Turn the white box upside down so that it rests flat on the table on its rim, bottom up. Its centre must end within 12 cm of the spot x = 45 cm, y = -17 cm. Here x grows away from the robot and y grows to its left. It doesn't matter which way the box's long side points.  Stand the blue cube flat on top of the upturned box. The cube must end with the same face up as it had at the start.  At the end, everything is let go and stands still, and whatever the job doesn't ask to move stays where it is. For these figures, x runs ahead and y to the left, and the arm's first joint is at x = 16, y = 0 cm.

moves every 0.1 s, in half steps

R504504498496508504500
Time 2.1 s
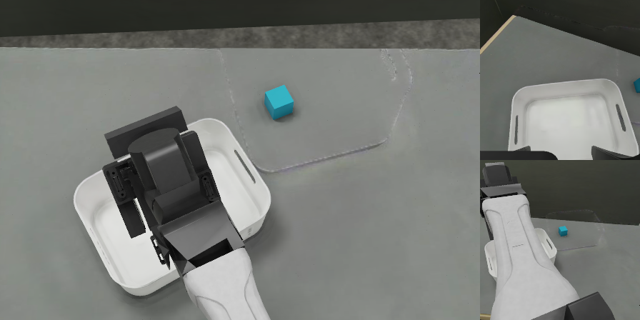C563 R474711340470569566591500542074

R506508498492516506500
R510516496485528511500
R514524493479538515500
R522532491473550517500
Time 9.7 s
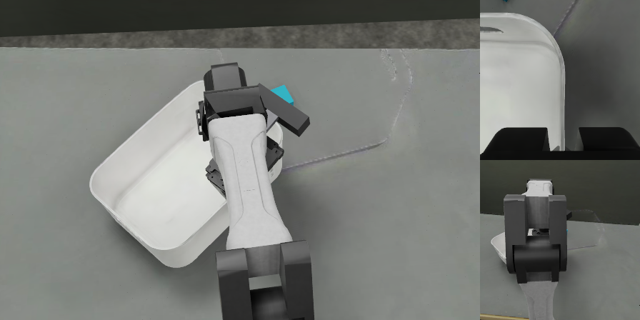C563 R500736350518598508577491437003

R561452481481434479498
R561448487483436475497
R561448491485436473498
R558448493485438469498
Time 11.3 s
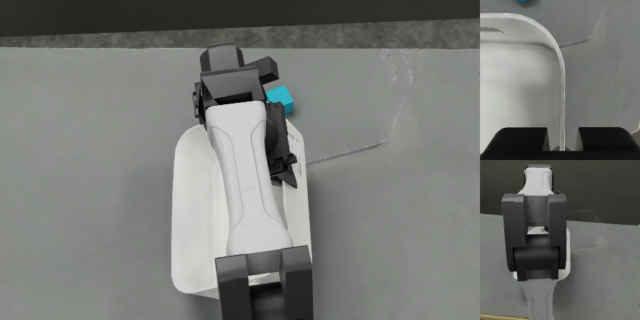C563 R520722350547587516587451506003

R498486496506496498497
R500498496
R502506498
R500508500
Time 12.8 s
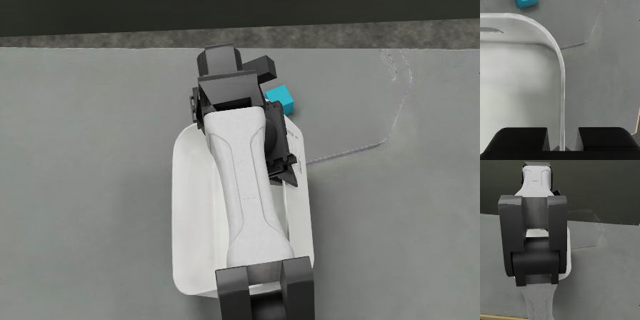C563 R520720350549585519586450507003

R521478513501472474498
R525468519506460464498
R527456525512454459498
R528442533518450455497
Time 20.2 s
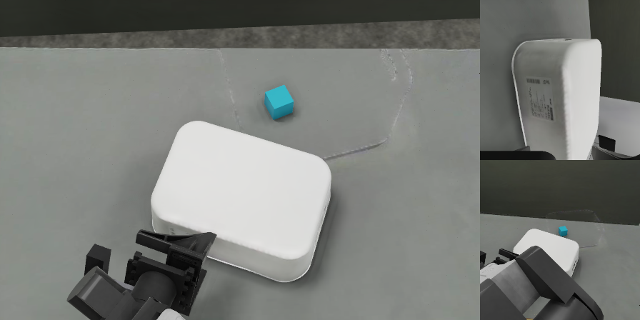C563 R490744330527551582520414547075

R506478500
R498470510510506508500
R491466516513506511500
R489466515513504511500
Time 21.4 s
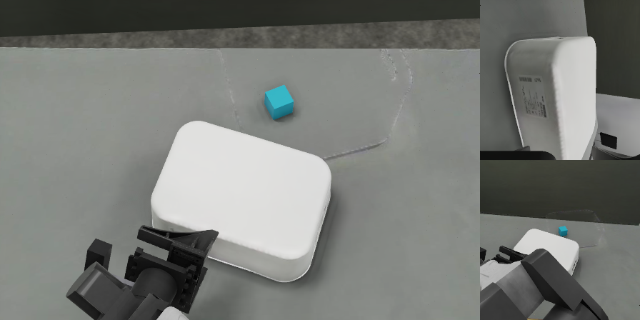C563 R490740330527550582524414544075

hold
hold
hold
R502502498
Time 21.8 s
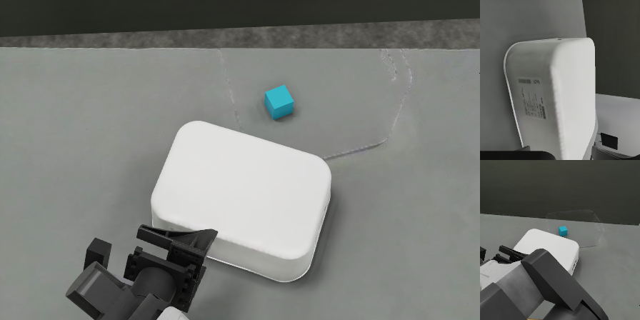C563 R489740331527550583524414544075

R502502498
R502504498
R502504498
R502504498
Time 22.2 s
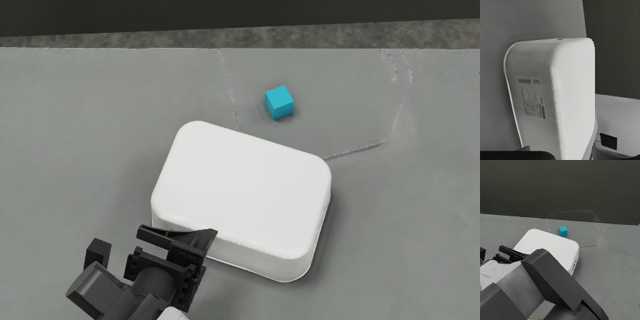C563 R489740331527549583524413544075

R502504498
R502504498
R506486508496504506500
R511468521491506514500
R518444547487510529500
R515426571484510543500
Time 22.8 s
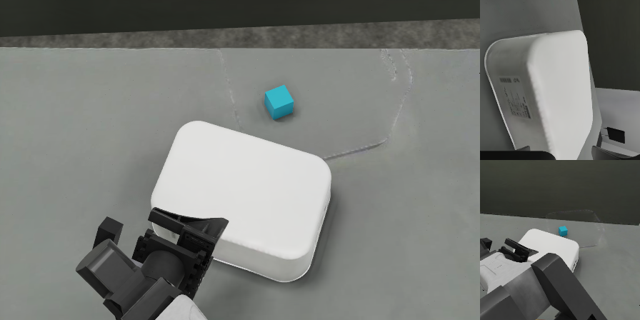C563 R493735336529553580535417543075

R521430595479508553500
R525446605473504557500
R530478616469500559493
R526508621465494558493
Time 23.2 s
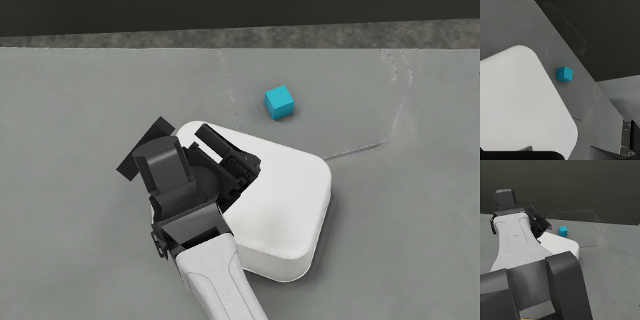C563 R503721356522562575563432537067

R524540623465492562500
R522550625467492566500
R522562623471492569500
R520568621475494571500
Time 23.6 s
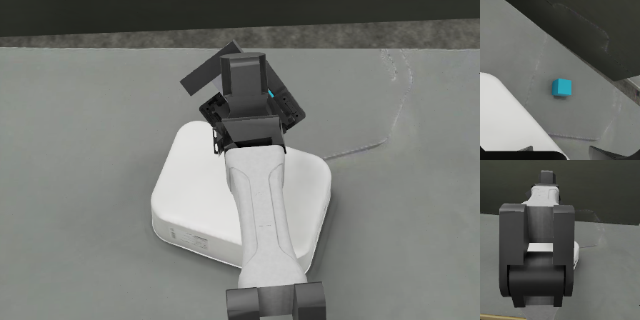C563 R515726379506574566581457540068

R515576603477496569500
R508578588479498565500
R497574562481498557500
R490564548483498551500
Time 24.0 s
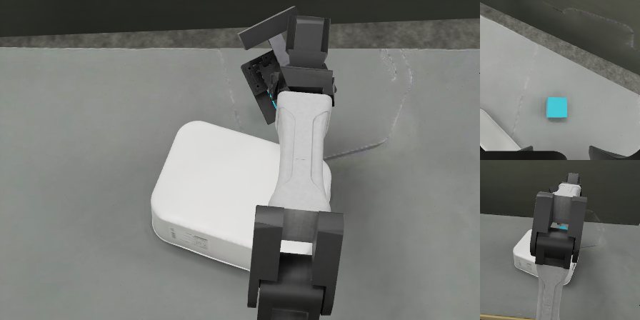C563 R523735394490577562590480539068

R485550527486498541500
R483540519488498533500
R480528505489498525500
R478522501489498517500
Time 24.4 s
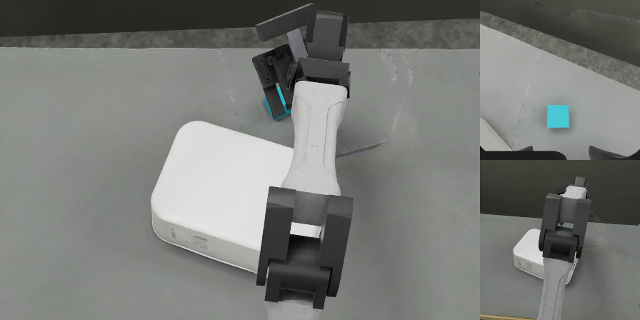C563 R524739399479577561591493540068

R480518497491498514500
R482520495491500512500
R482520495489500511500
R484522495490500510500
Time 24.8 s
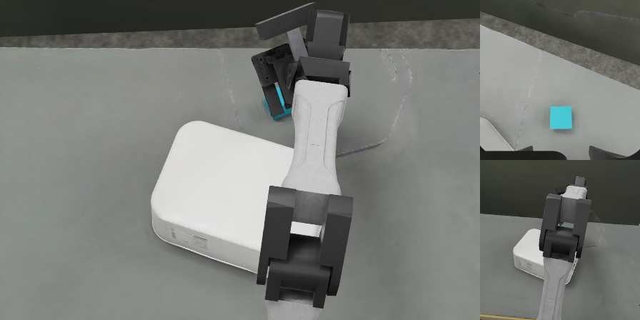C563 R523740399477577560591496540068

R486520495492500508500
R490514496494500506500
R492506498
R496502500
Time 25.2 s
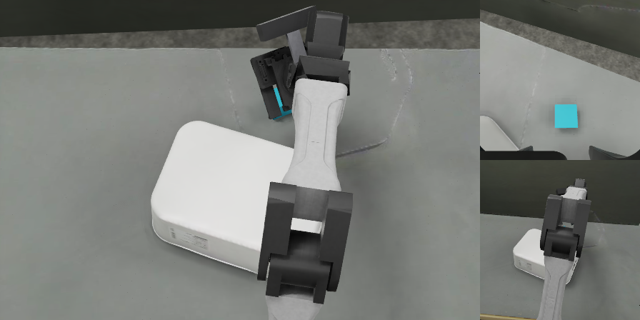C563 R521742398475578557592501540068

hold
R500498502
R500496504
R500498504
hold
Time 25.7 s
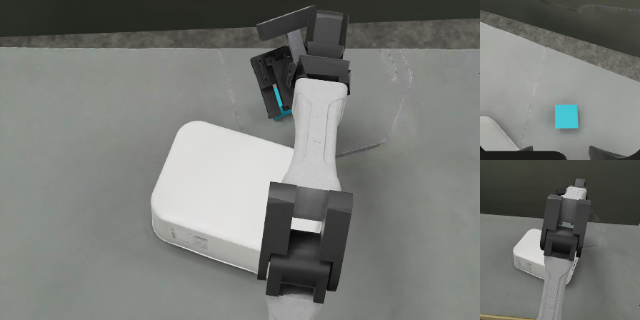C563 R521742398475578557592501540068

hold
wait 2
R501522518496498498500
R500542536492498496500
R498572546486498493500
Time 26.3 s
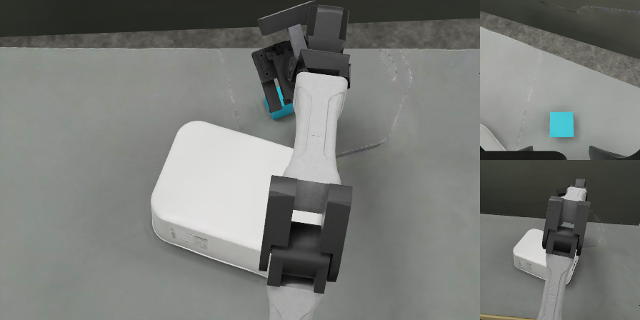C563 R522744404475578557592501540068

R494596540482498491500
R487596525482498491495
R485584517488498493495
R489558511494500494500
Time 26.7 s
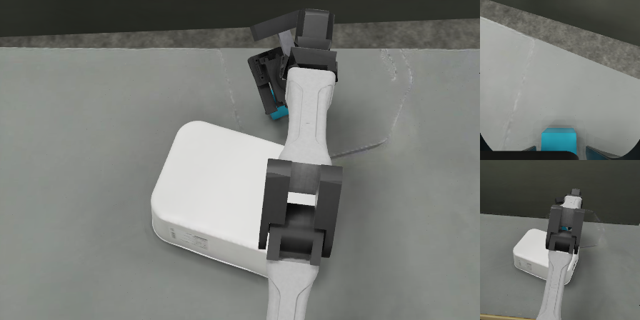C563 R520760408474583550591503541061

R497536514500500494500
R503514518504502494500
R505502520506502494500
R505494518508502492500
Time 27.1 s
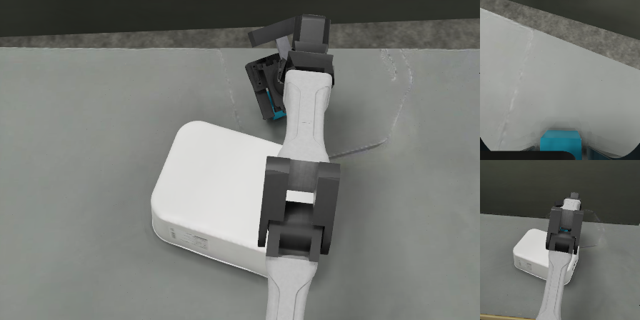C563 R519764408474584548591504541062

R503494516506502492500
R503496512506502494500
R501498512504500494500
R502498510504500496500
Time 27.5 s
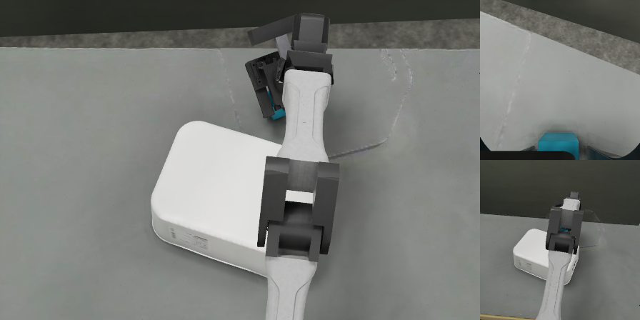C563 R520764409475583549591502541062

R502498506
R502498504
R502500502
hold
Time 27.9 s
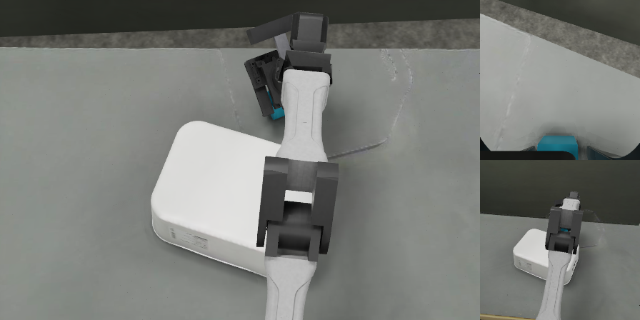C563 R520763410476583550591501541062

hold
R500500500500500500460
R500500500500500500460
R500500500500500500460
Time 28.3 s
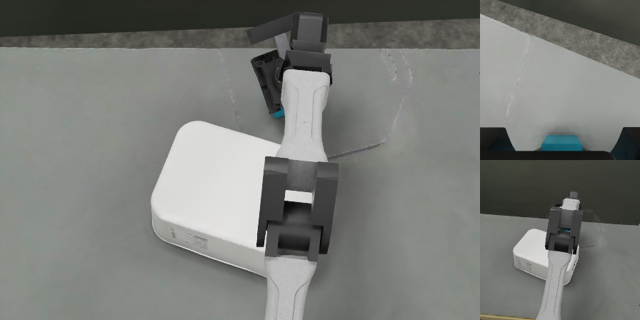C563 R520763410476583551591501541037

R500502500500500500464
R500502500500500500464
R500502500500500500464
R498466494
R496434490
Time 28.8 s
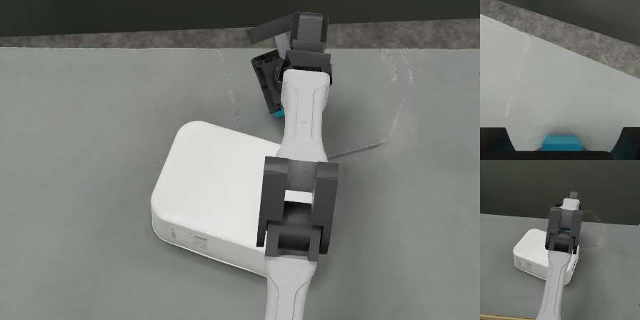C563 R520763410477583551591501541037

R493394478
R488360465
R479344441
R474328423
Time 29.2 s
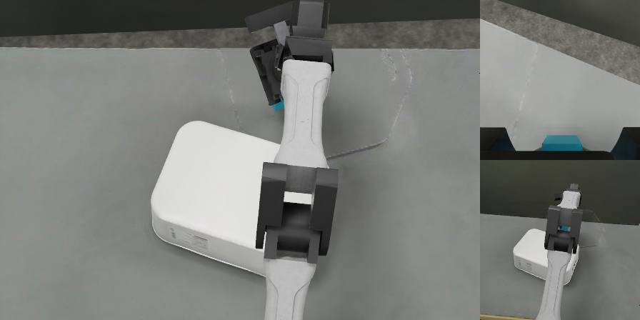C563 R519751408477584550591501541037

R465330402
R462352384
R455402360
R453444354492502502490
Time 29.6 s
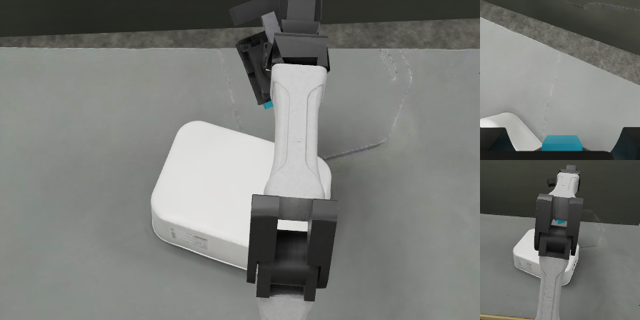C563 R512730392476582551591500542037

R453484356494502502490
R456502370
R465516398506504500490
R474522427512504501490
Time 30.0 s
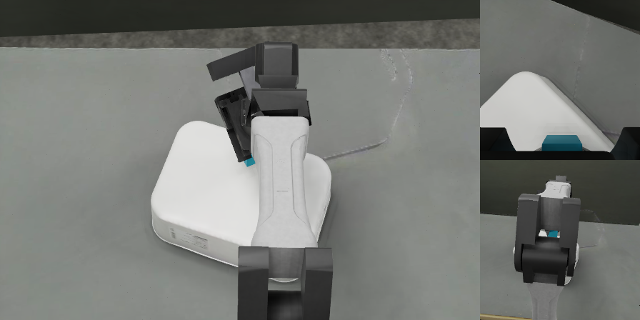C563 R505733371476586545590503543037

R482526457514504501490
R487532469514504501490
R493520488514504501490
R496506498514504501490
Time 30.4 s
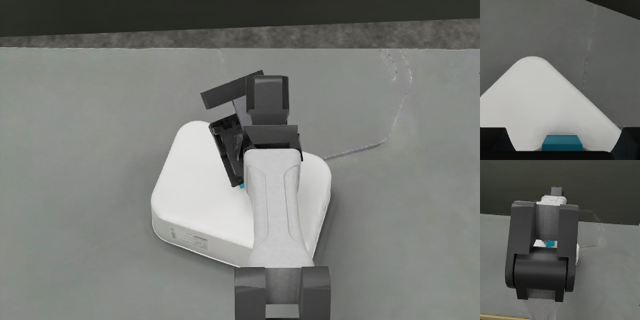C563 R503740365476584548591501542037

R498502496508502500490
R498502490
R499502486
R499502484
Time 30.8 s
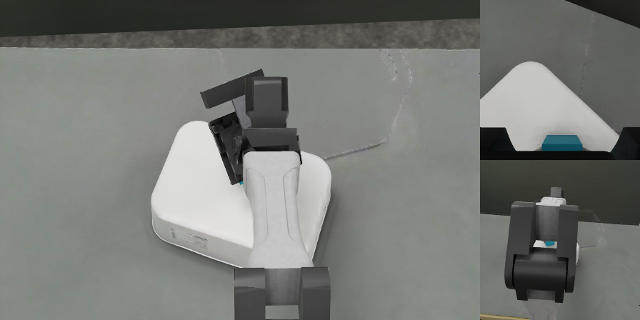C563 R503740366477583551591500542037

R499502482
R499502482
R499502482
R499504482
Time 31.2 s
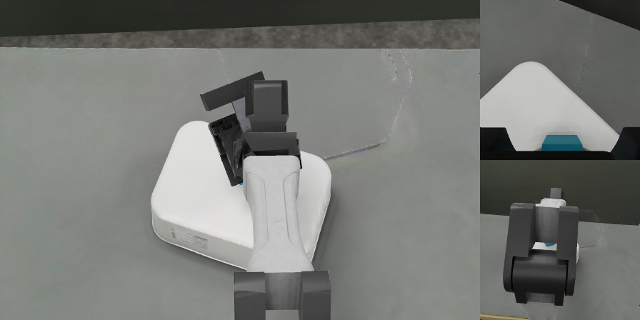C563 R503740366477582552591499542037

R499504484
R499504488
R500502490
R500502492
R500504492
R500502492
R500502492
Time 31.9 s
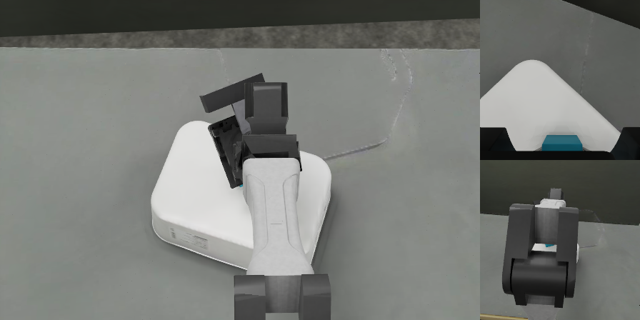C563 R503740365477582552591499542037

R500502492
R500502494
R500502496
hold
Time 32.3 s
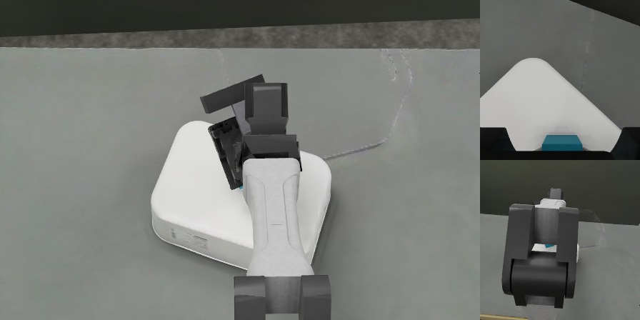C563 R503740364477583551591500542037

hold
R500502500500500500530
R500502500500500500530
R500500500500500500529
R500496508502500500510
